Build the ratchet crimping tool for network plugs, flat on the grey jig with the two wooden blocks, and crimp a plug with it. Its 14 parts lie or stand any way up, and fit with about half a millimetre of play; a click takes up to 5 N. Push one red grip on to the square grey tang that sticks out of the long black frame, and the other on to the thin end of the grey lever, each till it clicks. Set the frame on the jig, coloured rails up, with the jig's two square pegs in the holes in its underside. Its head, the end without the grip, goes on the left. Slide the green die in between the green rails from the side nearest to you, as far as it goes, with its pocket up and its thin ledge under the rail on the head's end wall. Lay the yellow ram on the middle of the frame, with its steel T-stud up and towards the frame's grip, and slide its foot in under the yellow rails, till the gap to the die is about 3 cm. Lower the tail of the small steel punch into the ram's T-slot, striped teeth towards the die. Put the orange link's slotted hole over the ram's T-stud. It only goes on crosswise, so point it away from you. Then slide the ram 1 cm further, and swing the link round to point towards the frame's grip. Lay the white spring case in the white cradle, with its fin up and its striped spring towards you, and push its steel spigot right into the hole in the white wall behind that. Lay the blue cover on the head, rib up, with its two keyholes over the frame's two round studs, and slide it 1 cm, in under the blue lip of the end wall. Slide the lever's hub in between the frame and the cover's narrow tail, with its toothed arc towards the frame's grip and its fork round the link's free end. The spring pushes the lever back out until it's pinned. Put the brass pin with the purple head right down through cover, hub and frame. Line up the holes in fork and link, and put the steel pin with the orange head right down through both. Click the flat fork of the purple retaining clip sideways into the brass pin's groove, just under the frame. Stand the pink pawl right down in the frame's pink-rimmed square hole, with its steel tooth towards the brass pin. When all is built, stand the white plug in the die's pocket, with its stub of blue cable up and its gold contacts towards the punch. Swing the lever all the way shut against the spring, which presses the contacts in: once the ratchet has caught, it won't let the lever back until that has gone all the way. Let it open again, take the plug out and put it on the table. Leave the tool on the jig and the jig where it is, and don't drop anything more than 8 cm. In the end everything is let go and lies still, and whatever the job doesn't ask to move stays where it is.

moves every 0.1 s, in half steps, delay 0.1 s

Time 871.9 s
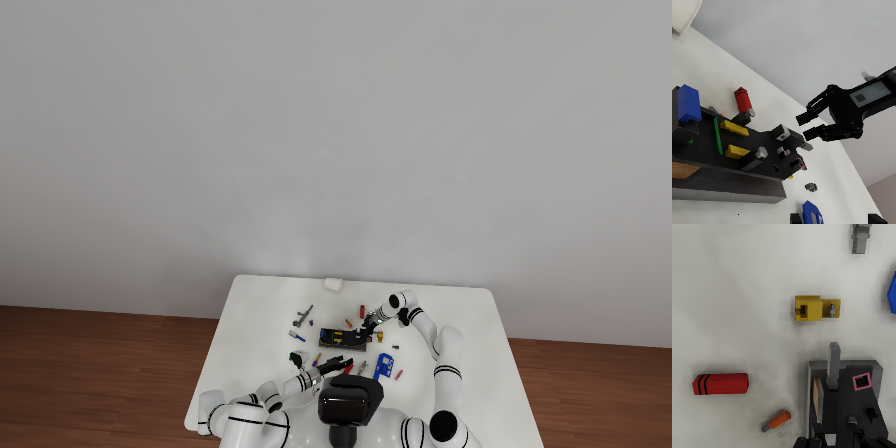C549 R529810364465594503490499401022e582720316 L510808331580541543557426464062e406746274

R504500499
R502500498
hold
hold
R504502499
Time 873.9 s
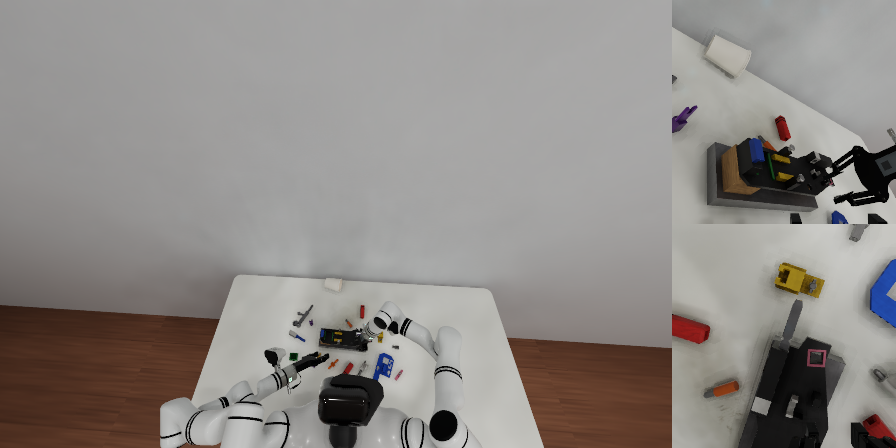C549 R521815346477597502525508404031e582722316 L481798333570551549569433472062e389726265

R472508464505476493500 L429482501498492511500
R471508460505474493507 L427482501498494511500
R470510454505472491507 L428480503498494511500
R474506462505478493505 L440484503499494508500
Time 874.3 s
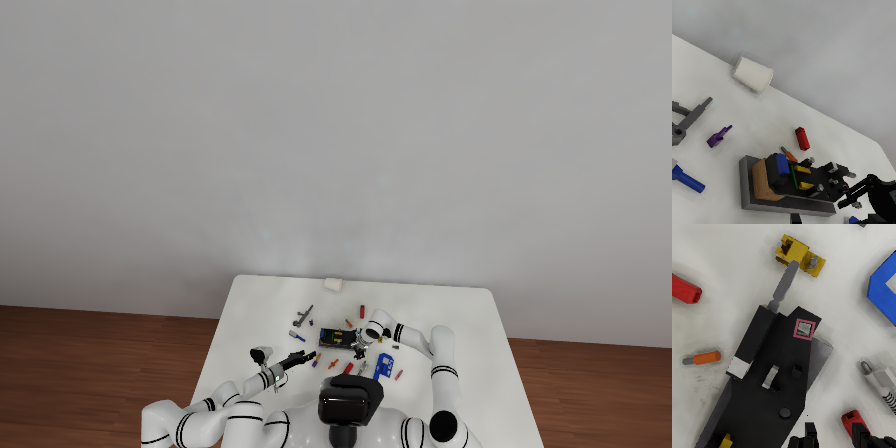C549 R516818338483599501543509410037e578722316 L467794333564557552574438476062e385716263

R469508458505474493500 L448484502499496508500
R468512450505468491500 L446484503499496508500
R460512441503466491500 L464488504
R465510447503468491500 L486498500
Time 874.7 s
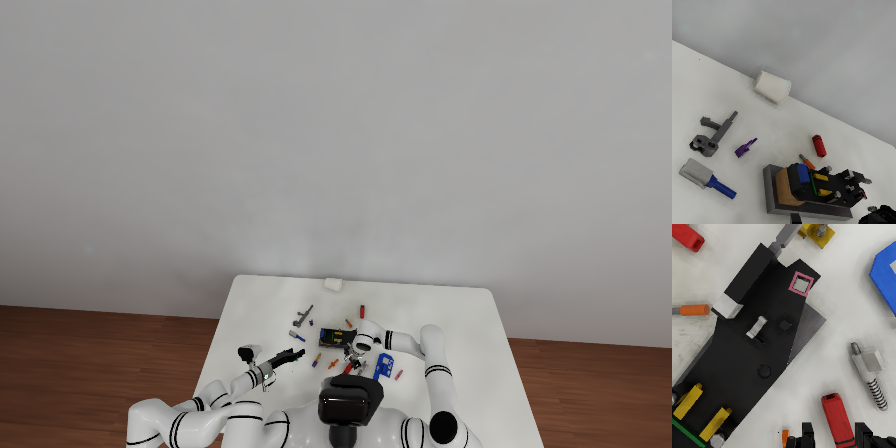C549 R511820328489599501560508420038e571723317 L458791334560560554578441478062e383708262

R474506462501478494500
R477506471501482496500
R482506475501482496500
R484504476501484496500
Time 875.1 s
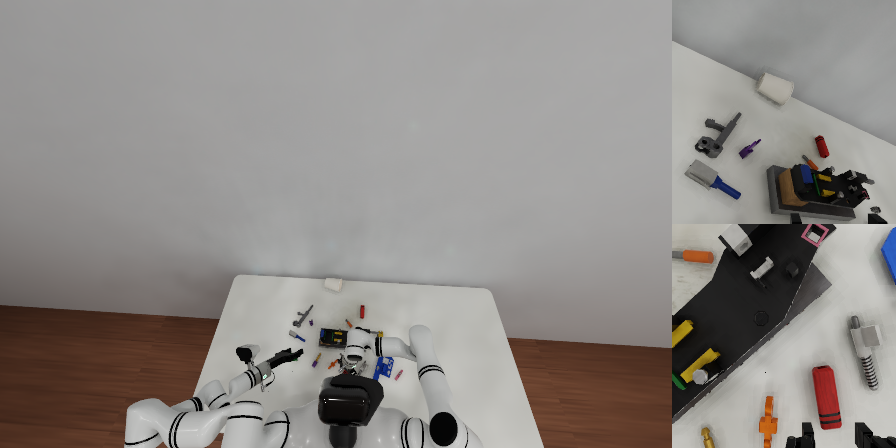C549 R507822321493600501571506430038e564724317 L458791334560560554578441478062e382707262

R487504482501488496500
R490502487500492498500
R490502489500494498500
R492502489500494498500
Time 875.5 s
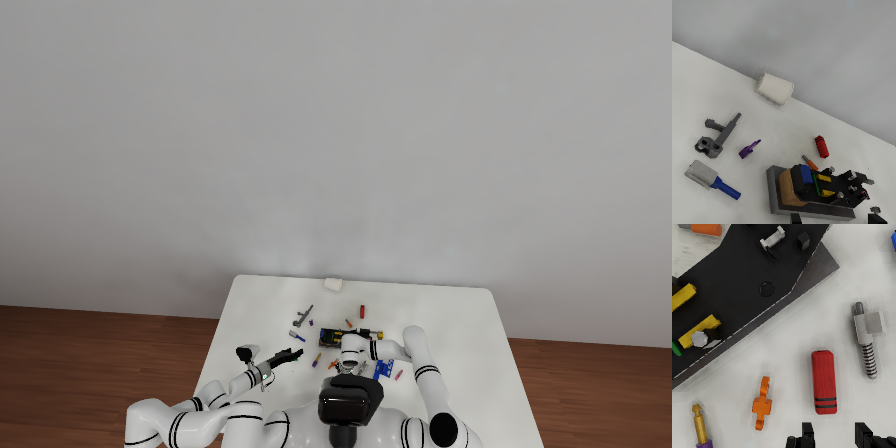C549 R506823318495600500576504435038e560724317 L458791334560560554578441478062e382707262

R490502487502492498500
R490502487502492498500
R490502489500492498500e483486505
R495502495e489486506
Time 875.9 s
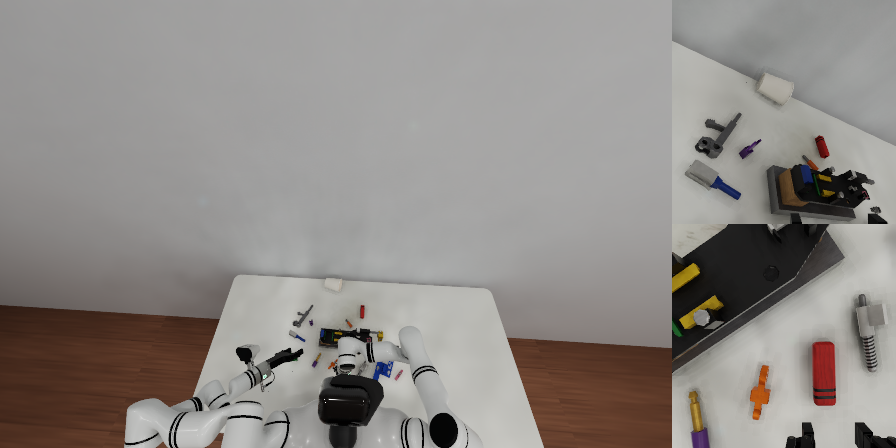C549 R505823316497600500579502438038e558724317 L458791334560560554578441478062e382707262

R494498501
hold
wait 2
R512510522
R524520539
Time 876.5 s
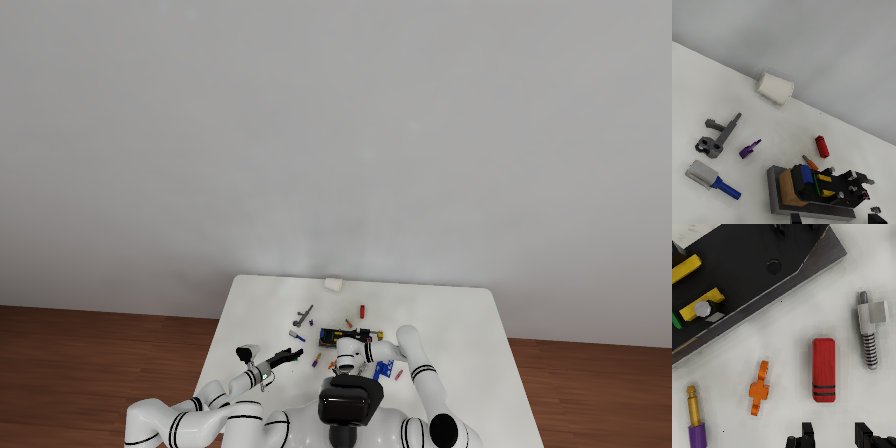C549 R504824317496600500580503440038e557723317 L458791334560560554578441478062e382707262

R525518532
R516518522
R511520518
R513522518
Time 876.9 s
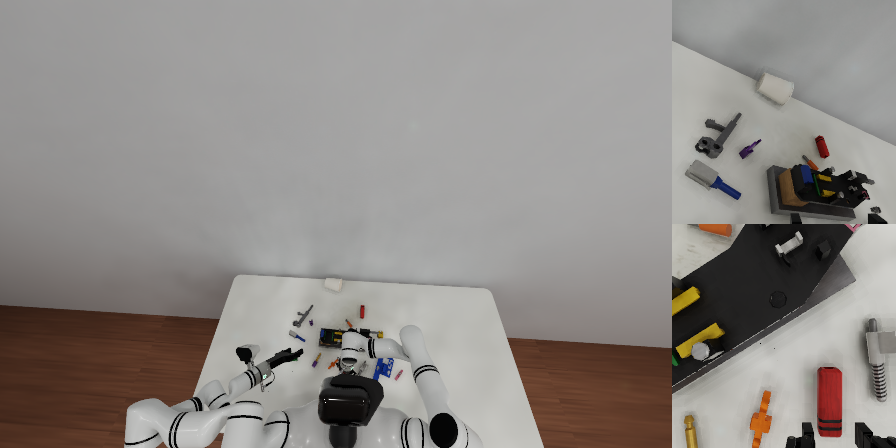C549 R509828324497600501580503439038e559724317 L458791334560560554578441478062e382707262

R507514507
R502514500
R498516498
R498518498
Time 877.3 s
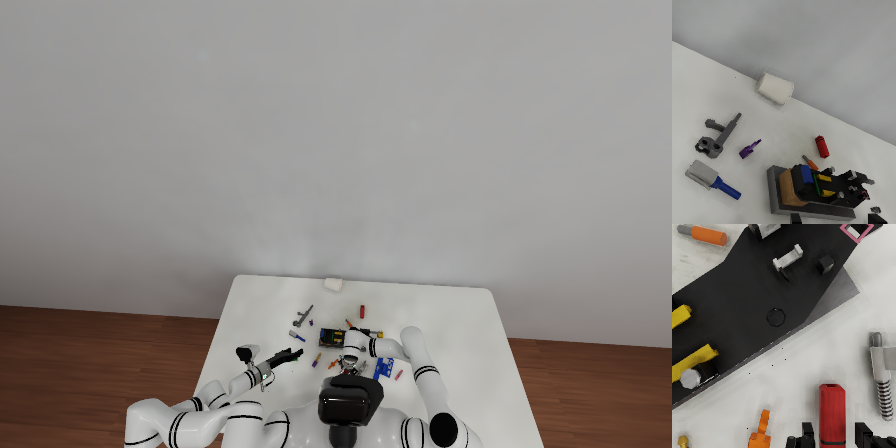C549 R510831325497600501579503439038e560725316 L458791334560560554578441478062e382707262

R498516498
R497516496
R497516496
R497510496
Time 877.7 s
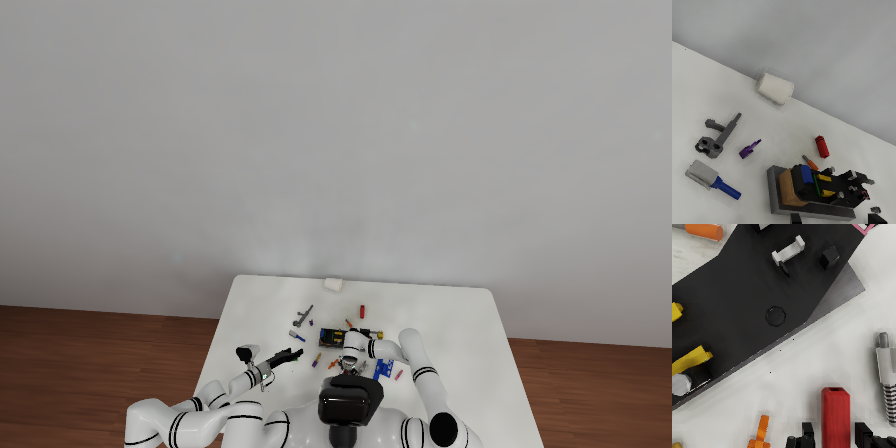C549 R510834325497600501579503439038e559727315 L458791334560560554578441478062e382707262

R500506498
R500502498500500500489
R500502498500500500489
R498502498500500500491
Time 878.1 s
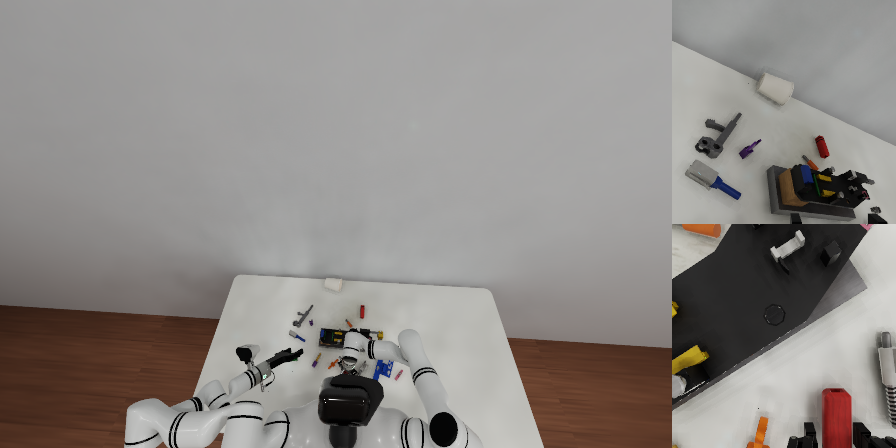C549 R510834325497600501579503439029e559727315 L458791334560560554578441478062e382707262

hold
R500500500500500500473
R500500500500500500474
R500500500500500500479
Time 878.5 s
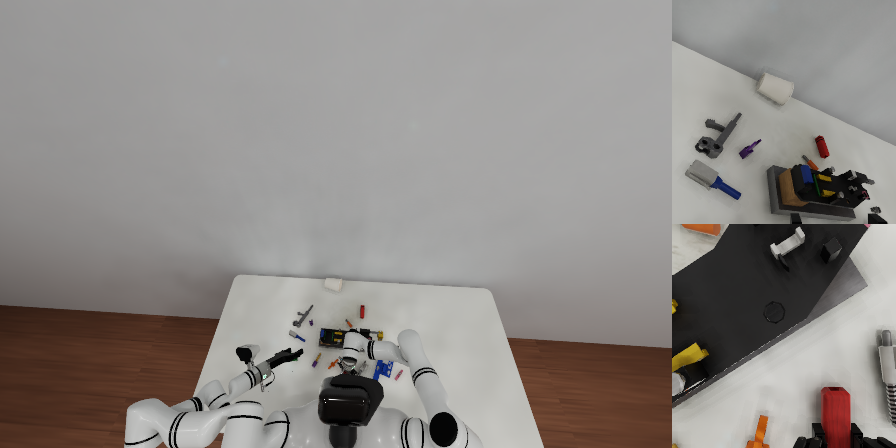C549 R510834324497600501579503439022e559727315 L458791334560560554578441478062e382707262

R500500500500500500479
R500500500500500500479
hold
R500486500
R500472500
R501454516509500503490
R502446528515498508490
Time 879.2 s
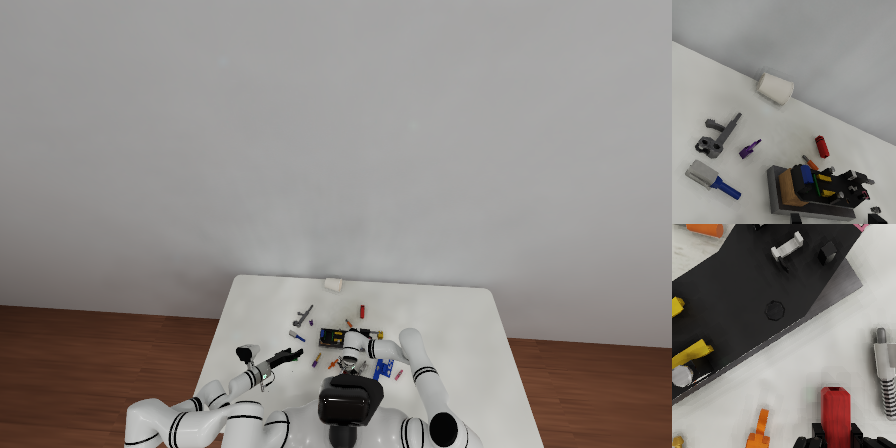C549 R509830325496600502579504439022e561725316 L458791334560560554578441478062e382707262

R505450544526494512490
R508460553532494513490
R506462554535492515490
R505462554535490517490
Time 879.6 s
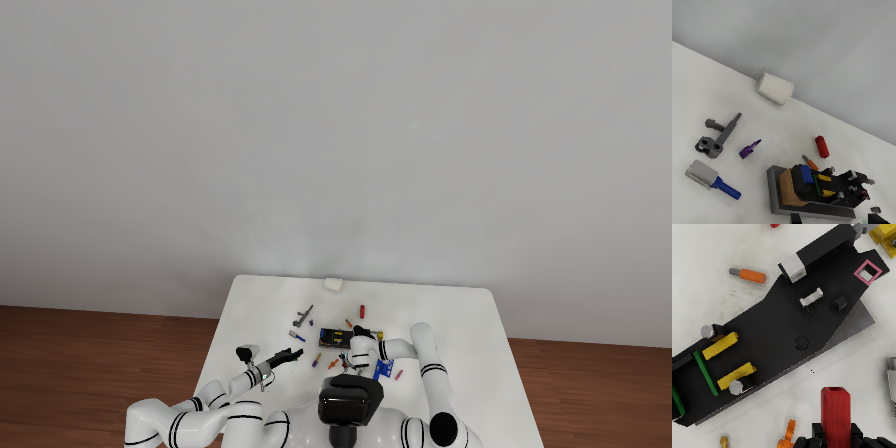C549 R510821334486596523580524445022e570722318 L458791334560560554578441478062e383707263

R506464550533488515490e562518482 L531504503497506494500
R507466545530486513490e561526474 L560510507494514491500
R508480527519494507490 L552504510497514494500
R507482521517494505490 L553504514499514494500
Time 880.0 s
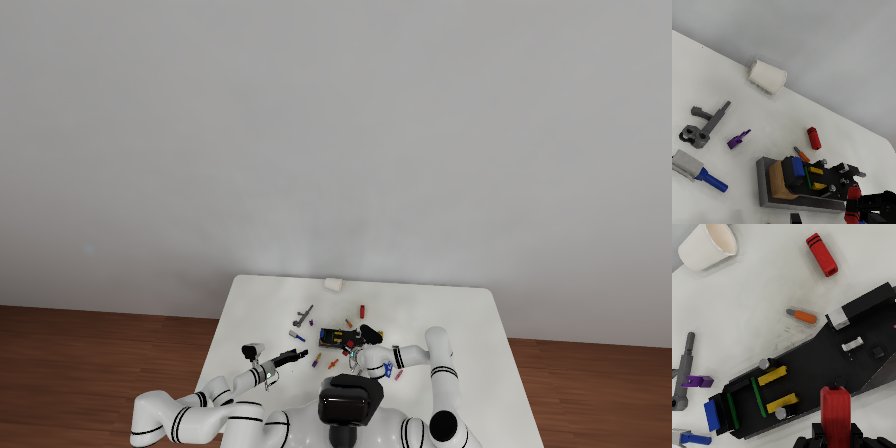C549 R510814343475587541581543460022e582724314 L466793335566559547574437476062e384710271

R504476524519490507490 L564512510495516493500
R506476525519488507490e544520471 L575508512496520490500
R506476527521488507490e547524466 L577504514498520490500
R508478523519488507490 L577506514498520490500
